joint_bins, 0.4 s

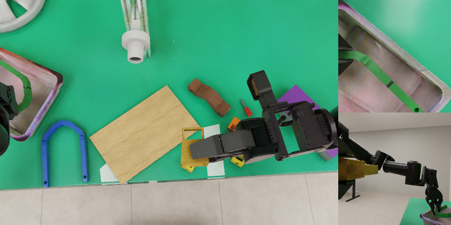R joints -41 -51 48 -91 -150 72 0, 347 -53 334, -17 99 -1, 2 0 -100, 36. L joints -44 51 -54 -80 153 -33 75, 539 415 96, 16 11 -98, 97 15 18, 12. Camera 207 4 978, 33 -1 -94, -4 -100 0

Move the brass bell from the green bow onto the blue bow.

127 128 129 128 128 128 129 54 128 116 124 154 128 136 119 0
